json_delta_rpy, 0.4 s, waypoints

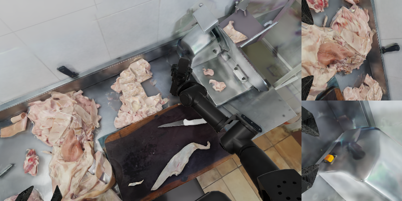R 676 -397 60, 62 -58 -53, -68 -73 1, 59. L 376 424 179, 75 -35 -57, -42 -91 2, 95. Camera 227 33 964, 34 -16 -93, -43 -90 0

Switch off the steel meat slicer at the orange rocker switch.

{"right": {"position": {"x": 3.3, "y": -4.1, "z": 0.6}, "rotation": {"roll": 0.2, "pitch": -0.3, "yaw": -1.5}, "grip": 0.00}}
